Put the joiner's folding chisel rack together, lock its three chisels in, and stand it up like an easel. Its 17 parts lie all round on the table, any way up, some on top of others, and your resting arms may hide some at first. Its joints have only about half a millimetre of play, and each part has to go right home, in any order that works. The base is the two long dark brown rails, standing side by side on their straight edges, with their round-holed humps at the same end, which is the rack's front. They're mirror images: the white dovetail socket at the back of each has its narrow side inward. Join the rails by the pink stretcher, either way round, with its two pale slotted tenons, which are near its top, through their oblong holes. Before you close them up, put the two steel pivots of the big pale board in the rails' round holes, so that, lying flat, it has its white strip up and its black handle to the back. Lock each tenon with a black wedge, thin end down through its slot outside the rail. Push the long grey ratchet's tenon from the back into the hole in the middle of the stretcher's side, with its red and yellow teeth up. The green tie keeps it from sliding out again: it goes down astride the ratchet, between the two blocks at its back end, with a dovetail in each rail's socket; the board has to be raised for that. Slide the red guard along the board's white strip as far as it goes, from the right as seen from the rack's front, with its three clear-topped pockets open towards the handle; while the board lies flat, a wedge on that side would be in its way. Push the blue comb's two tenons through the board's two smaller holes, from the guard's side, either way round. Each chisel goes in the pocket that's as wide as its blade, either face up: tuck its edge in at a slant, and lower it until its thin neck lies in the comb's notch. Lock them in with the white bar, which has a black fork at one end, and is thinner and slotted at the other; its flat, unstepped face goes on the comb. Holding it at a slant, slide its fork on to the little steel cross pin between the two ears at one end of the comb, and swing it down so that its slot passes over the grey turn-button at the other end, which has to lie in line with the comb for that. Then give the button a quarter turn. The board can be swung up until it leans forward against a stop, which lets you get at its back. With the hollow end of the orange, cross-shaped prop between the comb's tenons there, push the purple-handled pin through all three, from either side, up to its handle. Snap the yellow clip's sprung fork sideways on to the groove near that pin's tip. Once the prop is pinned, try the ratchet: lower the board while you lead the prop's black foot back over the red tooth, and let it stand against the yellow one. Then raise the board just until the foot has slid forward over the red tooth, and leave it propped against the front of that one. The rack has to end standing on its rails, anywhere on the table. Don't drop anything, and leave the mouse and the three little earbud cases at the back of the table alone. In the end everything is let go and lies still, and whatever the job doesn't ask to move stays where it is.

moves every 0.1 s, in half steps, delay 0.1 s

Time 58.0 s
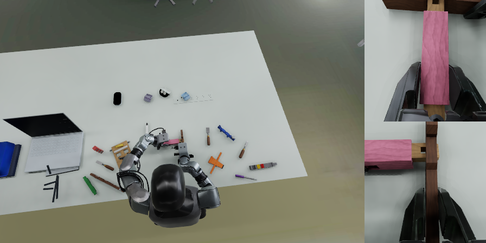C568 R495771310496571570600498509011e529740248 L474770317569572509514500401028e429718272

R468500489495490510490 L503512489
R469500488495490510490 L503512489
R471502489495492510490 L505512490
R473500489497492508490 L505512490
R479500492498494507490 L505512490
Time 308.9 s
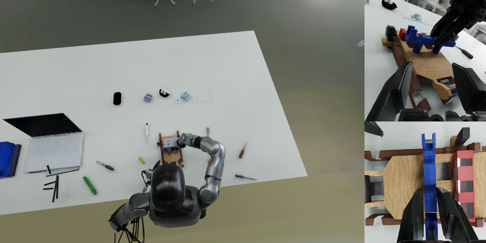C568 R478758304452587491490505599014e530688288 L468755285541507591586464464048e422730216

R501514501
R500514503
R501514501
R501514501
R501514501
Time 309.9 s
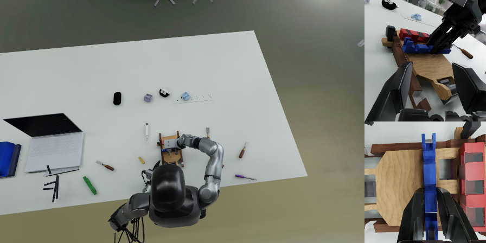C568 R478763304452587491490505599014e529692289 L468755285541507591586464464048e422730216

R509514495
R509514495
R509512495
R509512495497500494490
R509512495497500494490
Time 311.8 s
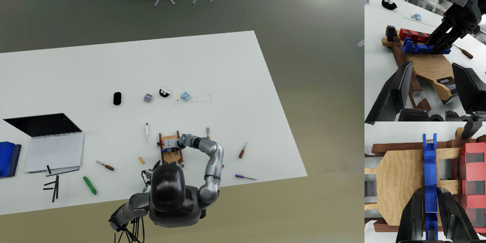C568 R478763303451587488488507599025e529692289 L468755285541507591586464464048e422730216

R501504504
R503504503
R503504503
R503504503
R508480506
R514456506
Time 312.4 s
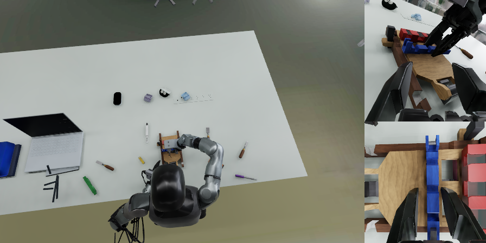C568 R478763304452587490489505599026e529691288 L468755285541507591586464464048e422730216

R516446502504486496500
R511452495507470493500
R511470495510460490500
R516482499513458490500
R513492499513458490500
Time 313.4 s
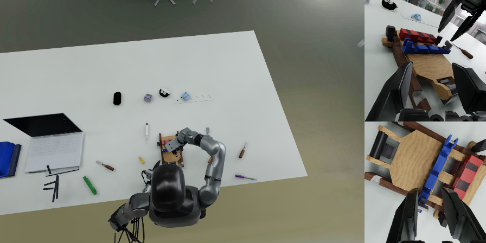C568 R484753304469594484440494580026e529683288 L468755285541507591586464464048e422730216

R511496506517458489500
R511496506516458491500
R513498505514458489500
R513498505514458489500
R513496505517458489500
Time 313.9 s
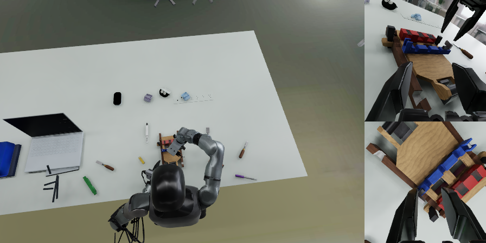C568 R487753305480597486417491555026e527682288 L468755285541507591586464464048e422730216

R513496507517458489500
R513498505516456491500
R511498503514456489500
R513496507516458491500
R511498506516458491500
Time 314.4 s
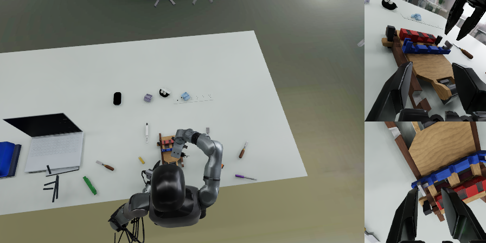C568 R490752305491599492403493524026e525680288 L468755285541507591586464464048e422730216

R513500507516458491500
R511500506516458491500
R513504505514458489500
R513508505514458489500
R508506503510472493500e503504500
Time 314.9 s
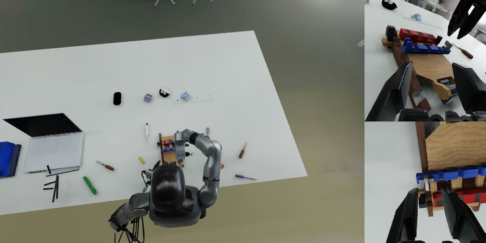C568 R492753306499600501400499492026e524679287 L468755285541507591586464464048e422730216

R506502503507486496500e506504500
hold
hold
hold
hold
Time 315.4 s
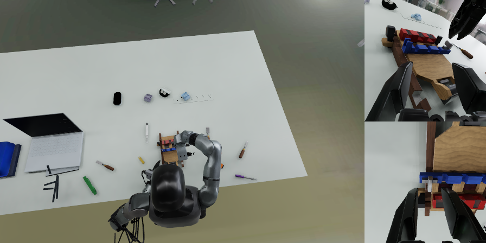C568 R493753306500600504401501486026e524679287 L468755285541507591586464464048e422730216

hold
hold
hold
R499508501499500501500
R497516503497498503500
R497520506497496503500
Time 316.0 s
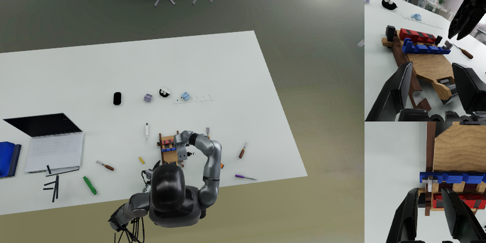C568 R493755307500600504401500486026e524680288 L468755285541507591586464464048e422730216

R496516504
R497516503
R499516501
R499516501
R500510503500500500494
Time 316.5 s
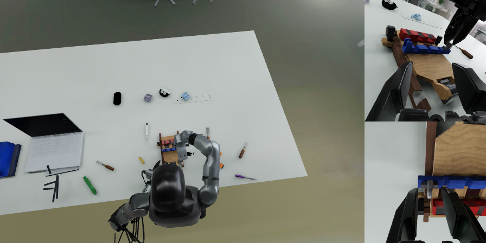C568 R492758307499600502401499484026e523683288 L468755285541508591586464464048e422730216

R501506501500500500494
hold
hold
hold
hold
R501502499499500499478
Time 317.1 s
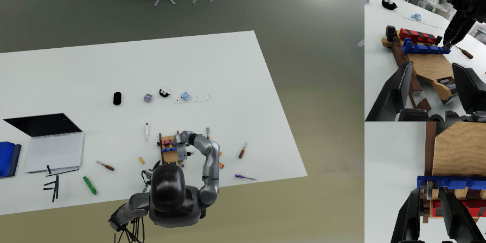C568 R492759307499600503401499484021e523684288 L468755285541507591586464464048e422730216

R500502500499500499478
R500500500500500500491
R501500501500500500495
R500500500500500500495
R500500500500500500495
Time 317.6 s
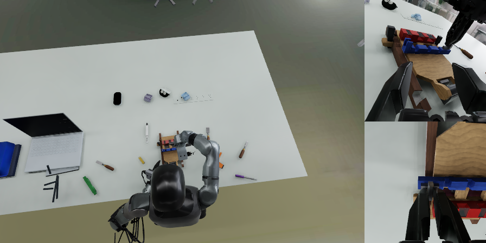C568 R492759307499600502401499484005e523684288 L468755285541507591586464464048e422730216

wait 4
R500500500500516500495
R500500500500534500495
R499500501499546501495
R499500499499548501495
R499500499499550501495
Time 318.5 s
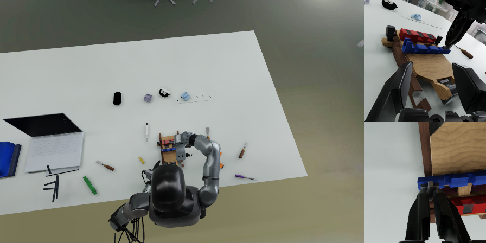C568 R492759307499600503400499505005e524683288 L468755285541508591586464464048e422730216

R500500500499550501495
R499500499499550501495
R497500500499550501495
R499500499500550503495
R499500499500548503495
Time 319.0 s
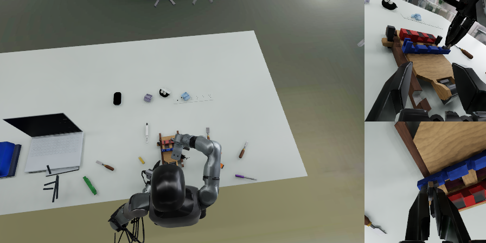C568 R492759307500600503408499540005e524683288 L468755285541508591586464464048e422730216

R499500499499548501495
R499500499497550503495
R497500500497550503495
R497500500499548501495
R497500500499548501495
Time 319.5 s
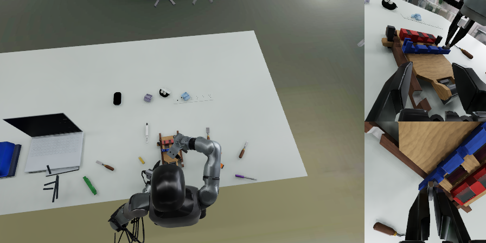C568 R492759307500600502428499570005e524684288 L468755285541508591586464464048e422730216

R497500500500548503495
R497500497500548503495
R496500498500548503495
R496500498499548501495
R496500498499548501495
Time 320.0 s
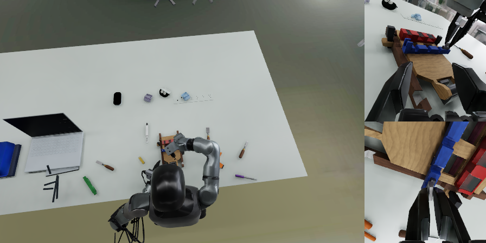C568 R492759306500600502457498590005e523685289 L468755285541508591586464464048e422730216

R496500498500550503495
R496500498500548503495
R496500498500532503495
R496500501500516503495
R494500500500504503517
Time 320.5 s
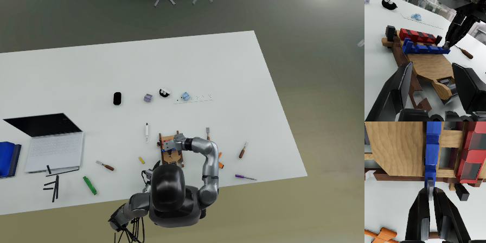C568 R492759306500600502484498599005e522687289 L468755285541508591586464464048e422730216

R494500500499500501517
R496500498499500501512
R497498500e504508502
R497498500
R494496503
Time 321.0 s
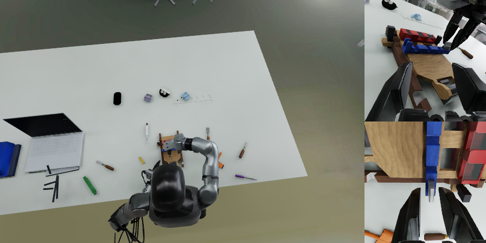C568 R492759306500600501485499599020e522687289 L468755285541508591586464464048e422730216

R494494503
R496482501
R494468500
R496458501
R493456498
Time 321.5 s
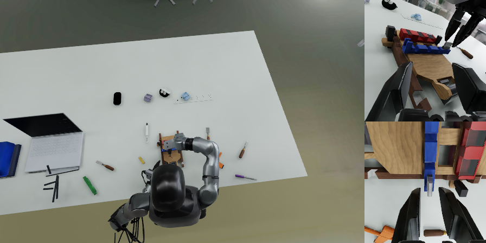C568 R492756307500600502485498599020e523686289 L468755285541508591586464464048e422730216

R493470498
R493484498
R493494498
R493494498
R493494501
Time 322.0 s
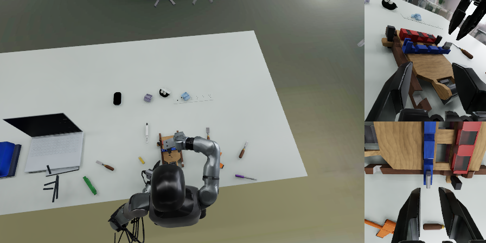C568 R492753306500600502485498599020e523683288 L468755285541508591586464464048e422730216

R494494500
R493494501
R493494501
R493494501
R493494501
R493494501
R493494501
R496496501
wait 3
L493502498507510510490
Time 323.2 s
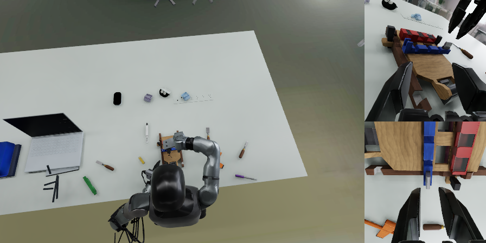C568 R491752306500600502485498599020e523683288 L468755285541508591586464464048e421729216

L487502498514522520490
L479504498519530529494
L479502498522530529500
L477502499522530529500
L477500499520532530500
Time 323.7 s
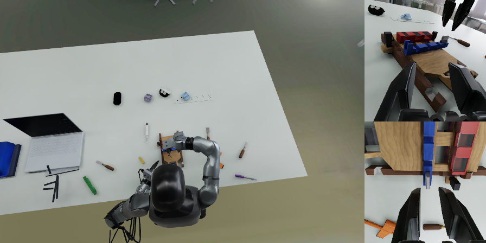C568 R491752307499600502485498599020e523683288 L465756284557506582582484445039e416726220

L476502498519532532500
L475502496519532532500
L472502496517530533500
L470502498516530534500
L466502499514530536500
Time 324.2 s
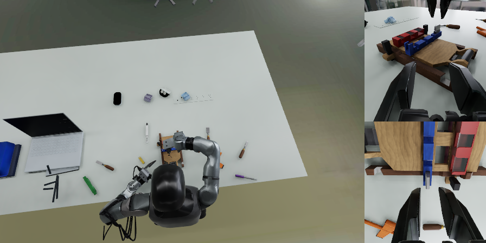C568 R491752307499600502485498599020e523683288 L459756283573513567566510426039e411720224

L465504500514530536500
L462504500513530537500
L458502502513528537500
L452502501512528539500
L450502503510526540500
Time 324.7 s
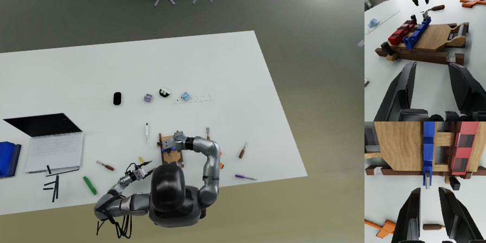C568 R491752307499600502485498599020e523683288 L452757282582529550542531414039e408714229

L446504504509526541500
L446504504507526540500
L440502507506524541500
L436502508506522544500
L430502508504520545500
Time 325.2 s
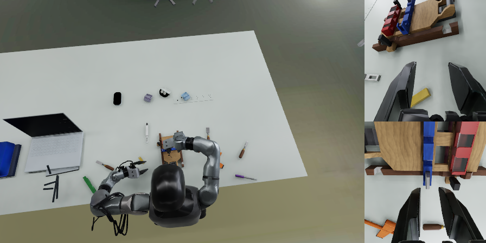C568 R491752307499600502485498599020e523683288 L441759281578552535512542410039e406707233

L429502509504520545500
L425500510504518545500
L420500512503516547500
L418500512500514547500
L415500512499512548500
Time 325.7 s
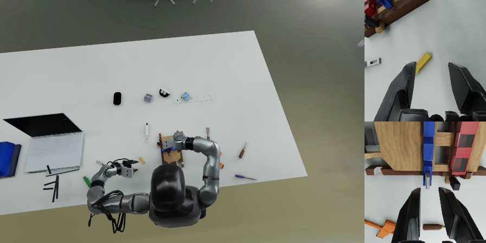C568 R491752307499600502485498599020e523683288 L428760281563575523484541410039e405702236

L411498510500510550500
L408498510498508551500
L405498513498504551500
L402496513496502551500
L398496508494500552500
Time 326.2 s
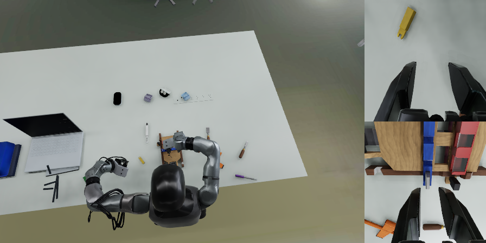C568 R491752307499600502485498599020e523683288 L411762281535592515464528411039e405700238

L398494508496498551500
L404494506496496548500
L415492506496494542500
L428492505498492535500
L452490507499494523500
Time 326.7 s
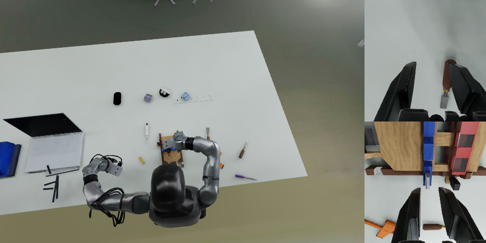C568 R491752307499600502485498599020e523683288 L394763281505599509457510410039e405699239

L459490506501494518500
L460490507502494517500
L460492507501494518500
L464490509502494517500
L469490508502496514500
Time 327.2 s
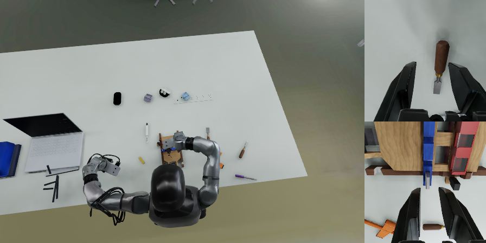C568 R491752307499600502485498599020e523683288 L389763280495600507457504410039e405699240

L470488506501496513500
L470488506502496511500
L470490506502494511500
L476490506504496510500
L483490508504496507500
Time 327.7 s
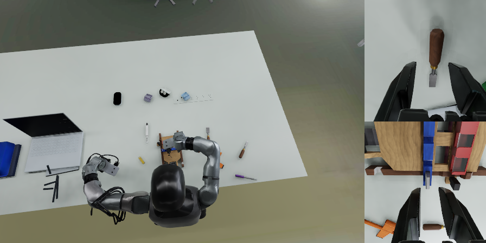C568 R491752307499600502485498599020e523683288 L384763280487599505458499409039e405700240

L487490507504496504500
L488488508504496504500
L488488508504496504500
L488488508506496503500
L488488508506496503500
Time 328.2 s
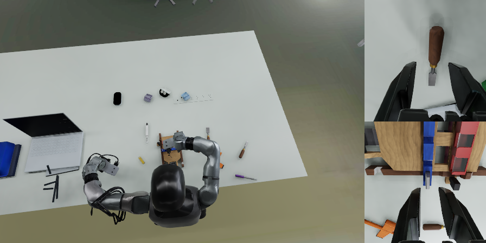C568 R491752307499600502485498599020e523683288 L384763280487599505458499409039e405700240

L488488508504496502500
L488486508
L488488508506496503500
L490490507
L488488508504498504500
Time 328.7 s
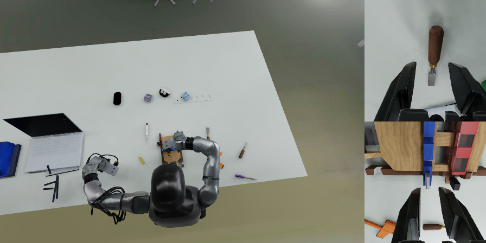C568 R491752307499600502485498599020e523683288 L384764280487599505458499409039e406700240

L488486511506498503500
L488486508504498504500
L490488507504496504500
L488488508506496503500
L488486508506496503500
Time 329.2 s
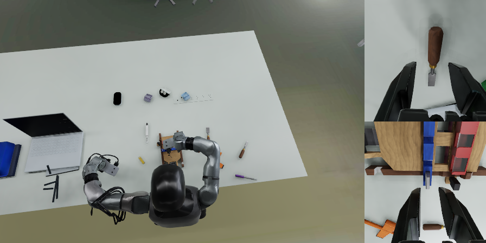C568 R491752307499600502485498599020e523683288 L384764280486599505458498409039e405700240

L488486508506496503500
L490486510506496503500
L490486510506496503500e500506500
L488486511506496503500
L488482517507498502500
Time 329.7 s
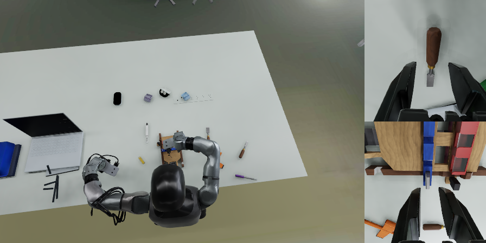C568 R491752307499600502485498599020e523683288 L384764279486599504458498409039e405700240

L488484514506498503500
L488488508506496503500
L488488508506496503500
L490486512506496503500
L490484512506496503500
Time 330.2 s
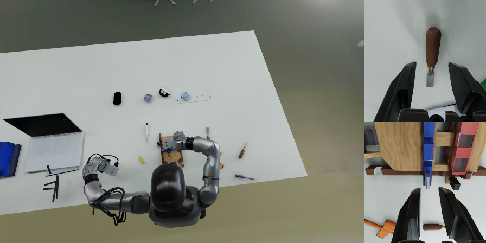C568 R491752307499600502485498599020e523683288 L384764280487599505458499409039e405701240

L488486511506496503500
L490488510506496503500
L490488510506496503500
L486486508506496503500
L480482505506496503500
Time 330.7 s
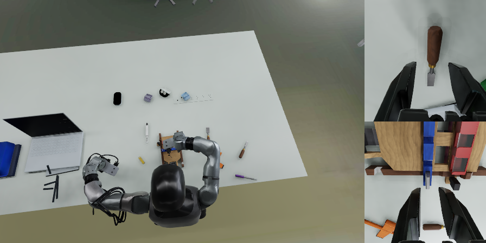C568 R491752307499600502485498599020e523683288 L384764280486599504458498409039e405701240

L480482505506496503500
L484484507506496503500
L486484511506496503500
L488484511506496503500
L487486510506496503500
